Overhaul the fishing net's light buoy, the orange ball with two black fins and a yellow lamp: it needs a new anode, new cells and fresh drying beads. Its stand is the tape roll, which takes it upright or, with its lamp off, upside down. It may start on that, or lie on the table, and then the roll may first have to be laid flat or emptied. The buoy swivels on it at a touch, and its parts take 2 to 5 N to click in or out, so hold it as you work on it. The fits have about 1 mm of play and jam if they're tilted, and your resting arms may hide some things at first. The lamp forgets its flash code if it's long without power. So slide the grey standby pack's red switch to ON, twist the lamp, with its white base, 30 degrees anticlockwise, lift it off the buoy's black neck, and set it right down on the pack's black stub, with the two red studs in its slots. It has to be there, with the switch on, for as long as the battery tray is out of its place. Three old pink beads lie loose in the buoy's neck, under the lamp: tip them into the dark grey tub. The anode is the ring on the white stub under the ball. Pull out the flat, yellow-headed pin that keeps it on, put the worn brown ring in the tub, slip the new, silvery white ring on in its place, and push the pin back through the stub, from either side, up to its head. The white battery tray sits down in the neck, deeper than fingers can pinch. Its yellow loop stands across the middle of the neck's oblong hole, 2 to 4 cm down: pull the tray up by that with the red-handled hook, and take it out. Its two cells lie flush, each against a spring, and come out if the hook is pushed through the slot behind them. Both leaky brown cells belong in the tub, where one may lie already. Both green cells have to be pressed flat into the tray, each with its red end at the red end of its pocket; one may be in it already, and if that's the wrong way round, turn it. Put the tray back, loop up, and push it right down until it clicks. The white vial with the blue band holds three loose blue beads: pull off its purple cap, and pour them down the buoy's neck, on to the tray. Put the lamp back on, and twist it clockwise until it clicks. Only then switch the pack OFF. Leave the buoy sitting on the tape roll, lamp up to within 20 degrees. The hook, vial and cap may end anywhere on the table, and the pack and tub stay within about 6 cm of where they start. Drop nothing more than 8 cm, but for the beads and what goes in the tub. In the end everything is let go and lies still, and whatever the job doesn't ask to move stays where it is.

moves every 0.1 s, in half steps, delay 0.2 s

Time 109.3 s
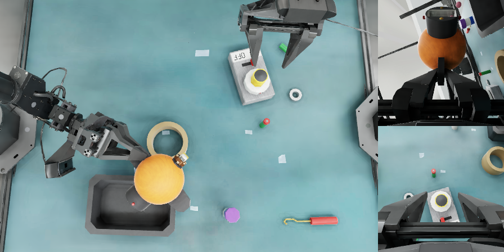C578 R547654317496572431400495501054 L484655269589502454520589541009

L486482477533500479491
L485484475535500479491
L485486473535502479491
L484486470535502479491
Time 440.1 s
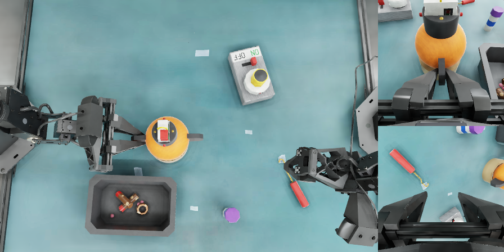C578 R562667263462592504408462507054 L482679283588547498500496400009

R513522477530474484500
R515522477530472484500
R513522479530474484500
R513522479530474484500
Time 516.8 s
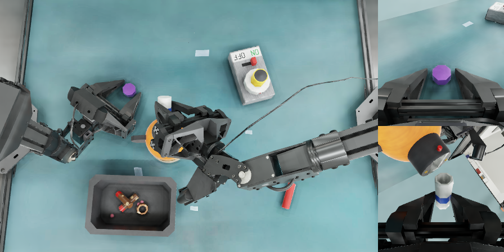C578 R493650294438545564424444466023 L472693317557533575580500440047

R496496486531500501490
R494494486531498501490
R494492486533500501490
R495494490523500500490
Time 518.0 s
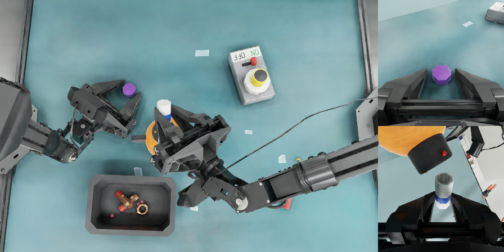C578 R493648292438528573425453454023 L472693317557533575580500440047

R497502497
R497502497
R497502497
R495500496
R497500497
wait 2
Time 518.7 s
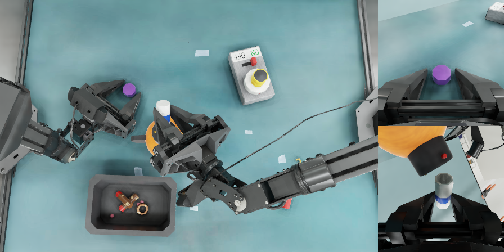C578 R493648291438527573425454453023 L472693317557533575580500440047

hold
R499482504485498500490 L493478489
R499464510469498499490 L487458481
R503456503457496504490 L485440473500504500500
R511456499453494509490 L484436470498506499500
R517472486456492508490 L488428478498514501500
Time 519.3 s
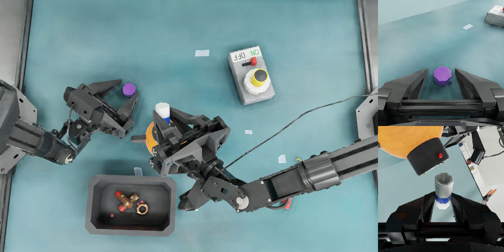C578 R493646290437537568425450458023 L470687315557533575580500440047

R521486477458490508490 L494422484497522503500
R518496482469492505490 L498442491498520501500
R518496482469492507490 L501442490496524501500
R521496479464492508490 L503432488497532503500
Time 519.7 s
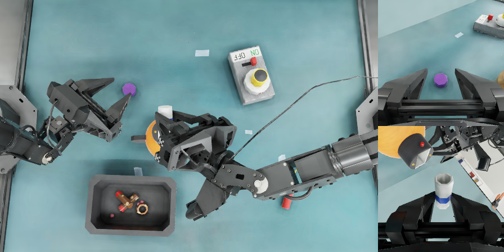C578 R495643286431549554430437466023 L468675311564535569573500432047

R517496486471496506490 L505444491498526501500
R518498482467496505490 L505456475498528501500
R521498477460494507490 L509460457497534503500
R526496470453494509490 L514466433496540505500
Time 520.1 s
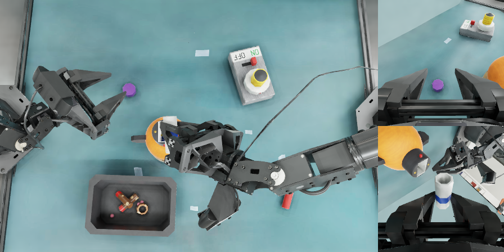C578 R497643281427555541433430474023 L468665309573537557561500421047

R526498470453494509490 L516478419494542505500
R518500482467496505490 L512490437497530503500
R518498482469498505490 L515498436497530503500
R521500479463498506490 L516504425499534504500
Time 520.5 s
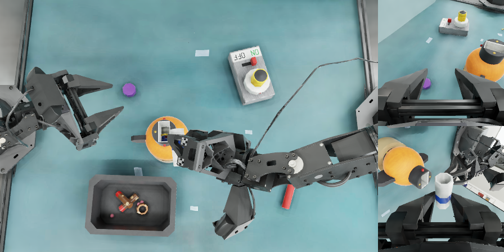C578 R500643275423559524438423488023 L470661299583540539543499410047

R518500482470498504490 L513504435499530504500
R518500482465498504490 L514514437499532504500
R520502475459498505490 L514526437499538504500
R521504471455498505490 L512552451498542506500
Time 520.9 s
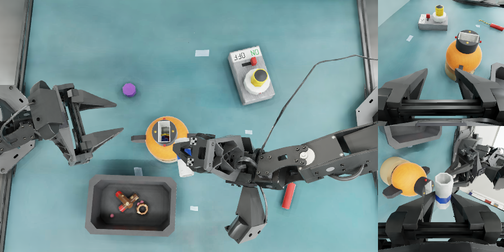C578 R503643271421560512440420500023 L471662289587543524528497404047

R519506472455500503490 L508568473500538506500
R515506486468502501490 L505558491505526506500
R509504497479502502490 L502538492505520504500
R511510491470504502490 L503518490504514501500
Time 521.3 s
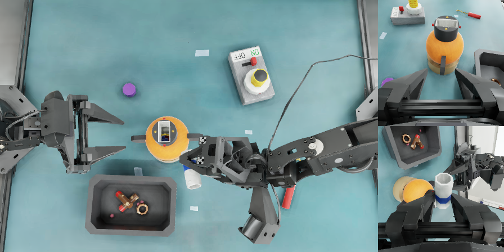C578 R505644265419559498441421516023 L472671284589545505509495400047

R513514483460504501490 L503510497502506501500
R518526482452506498490 L502504501
R520536487451508496490 L502502501
R513526483454502495490 L504504499
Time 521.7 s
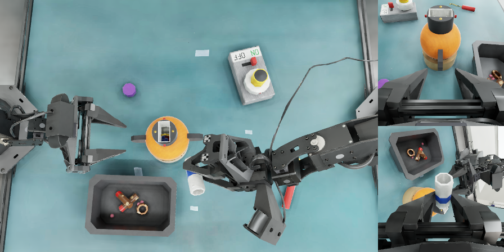C578 R507647262419557486442427537023 L472673282589546501503496400047

R509514490471498498490 L504502499
R505508497486500498490 L504502499
R503510505492502498490
R503510505493504496490 L504500499
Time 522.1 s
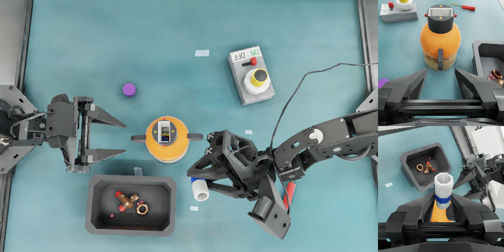C578 R508648259419555478442433545023 L472673282589546501503496400047

R505510506495504496490
R505510506495504496490
R503508505495502496490 L504500499
R503510503495502496490
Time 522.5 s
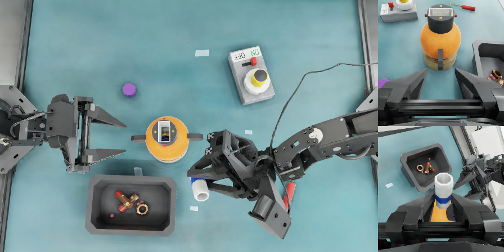C578 R508648259419555478442433546023 L472673282589546501503496400047

R503510505495502496490
R503510505495504496490
R503510505493504496490
R503510505493504496490 L504500501
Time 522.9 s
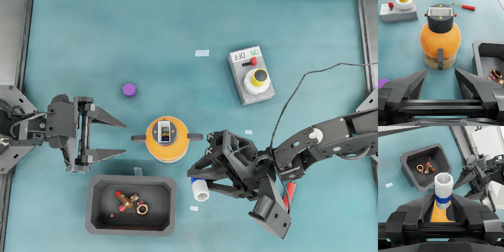C578 R508648259419555478442433545023 L472674282589546501502496400047

R503510503495502496490 L504498499
R503510503495502496490 L504496499
R503510503495502496490 L504496499
R503510503495502496490 L504496499
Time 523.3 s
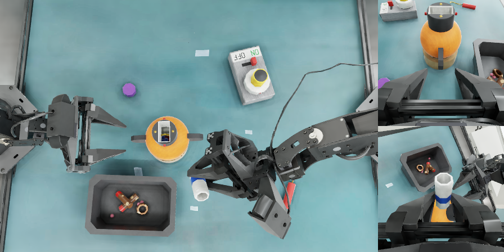C578 R508648259419555478442433545023 L472674282589546501503497400047

R503510503495502496490 L504496499
R503510503493502496490 L504496499
R503510503493502496490 L504496499
R503510505495504496490 L504496499
R505510506495504496490 L504496499
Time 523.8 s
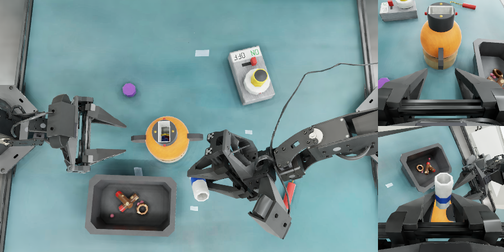C578 R508648259419555478442433546023 L472674282589546501503497400047

R505510506495504496490 L504496499
R503510503495502496490
R503510503495502496490 L502498499
R503510503495502496490
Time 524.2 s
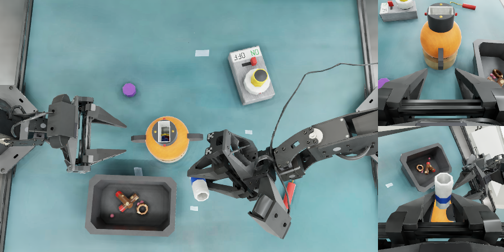C578 R508648259419555478442433545023 L472674282589546501503497400047

R503510503493502496490 L502496499
R506518502485506495490 L502496499
R506526500478508496490 L502496499
R507534498474510496490 L502496499
R507536498471512498490 L502496499
R507536498468514497490 L503496497
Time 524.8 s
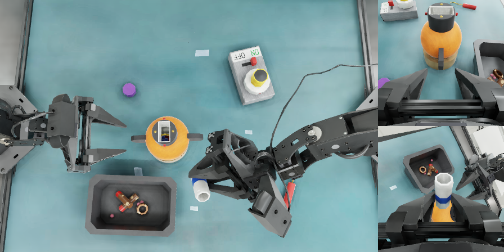C578 R509650258420554474441437550023 L472674282589546501503496400047

R506536500466516496490 L502498499
R506542495462516495490 L502498499
R506552495460516494490 L502496499
R506558495456518493490 L502496499
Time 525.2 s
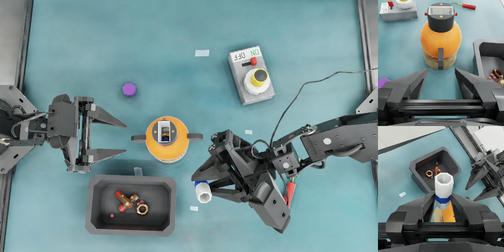C578 R510655257419550470444448565023 L472674282589546501503496400047

R506558495456518493490 L502496499
R505558497456520493490 L502496499
R507562496458522494490 L502496499
R508564494457522496490 L502496499
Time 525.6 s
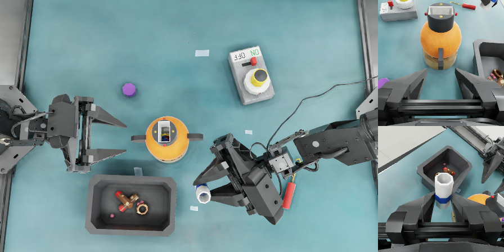C578 R511664255418545466450469581023 L472674282589546501503496400047

R509566490459524498490 L502496499
R509546490473516498490
R510540495480514498490 L501498498
R509540497482512499490 L502496499
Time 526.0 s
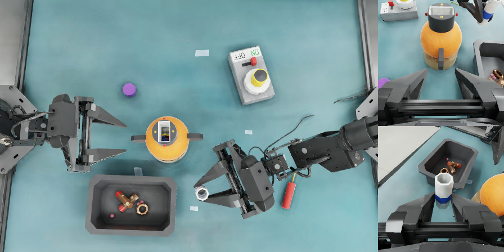C578 R512674253414538467460490591023 L472674282589546501503496400047

R509544498482512499490
R509534498487510500490
R508528500492508500490
R508526500496504499490
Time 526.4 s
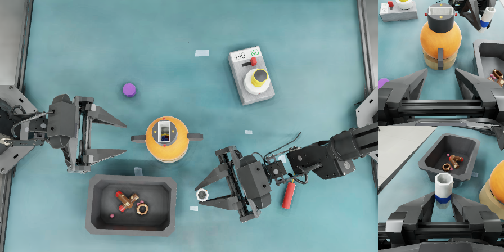C578 R512679252412535468466499594023 L472674282589546501503496400047

R508524502
R507522504498504501490
R506520502
R506520502496504501490
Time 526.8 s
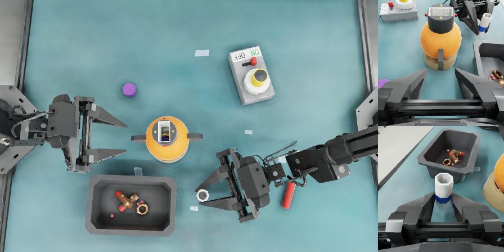C578 R512683252411535469467501595023 L473674282589546501503496400047

R506516502
R504508501
R504504501
R504504501
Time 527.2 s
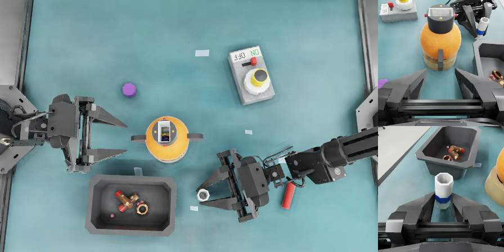C578 R513685252411534470468502595023 L473673282589546501503496400047

R504504501
R504502501
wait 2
R504502501
R503502503
R503502503
R503502503
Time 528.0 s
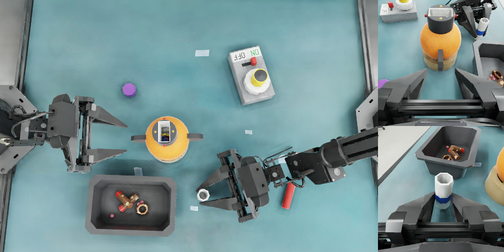C578 R513685252411534470469502595023 L473673282589546501503496400047

R504502501
R504504501
R504502501
R504502501
R504502501
R504502501
R504502501
R503504503
R504502501
R504504501
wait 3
R502504501
hold
hold
R499506502
R499512504
R497514503
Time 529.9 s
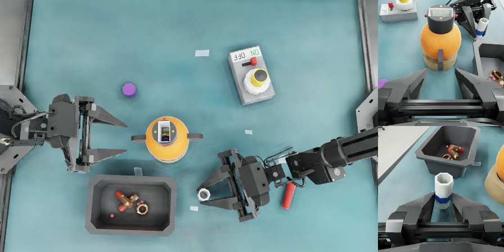C578 R513686252411534470469503595023 L473673282589546501503496400047

R493512504
R493510502
R491506503
R500500500
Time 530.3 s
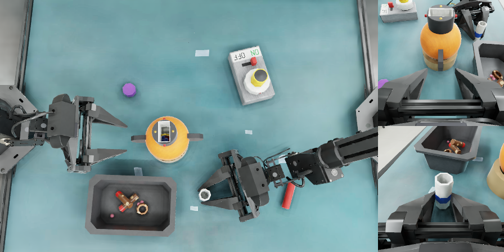C578 R513689252411534470468502595023 L473673282589546501503496400047

R500500500
hold
hold
R499502502500500500526
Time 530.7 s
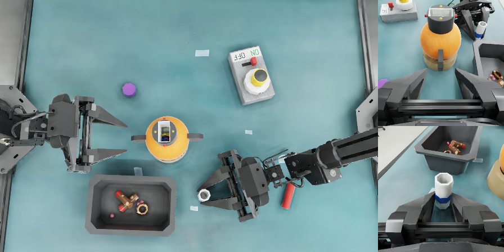C578 R513689252411533470469503595023 L473673282589546501503496400047

R499502502500500500526
R499500502500500500521
hold
hold
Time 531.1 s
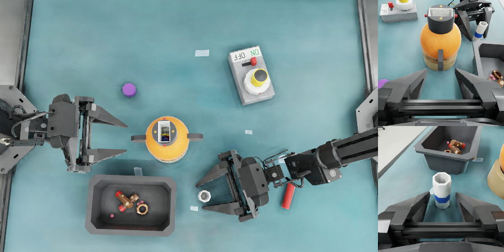C578 R513689252411534470469503595048 L473673282589546501503496400047

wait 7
L508506500500500500493
L519512499500500500493
L527516502500500500495
L531514501
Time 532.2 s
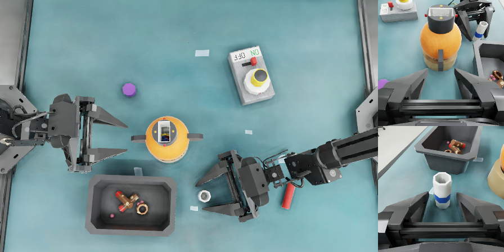C578 R513689252411534470469503595048 L474674282589546501503496400041

L521508500
L517510499
L518510497
L519508499
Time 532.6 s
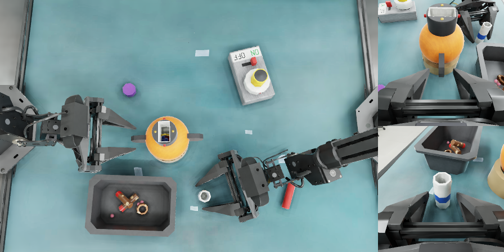C578 R513689252411534470469503595048 L478676282589546501503496400040

L513504500
L511506499
L513506498501502498500
L516508501
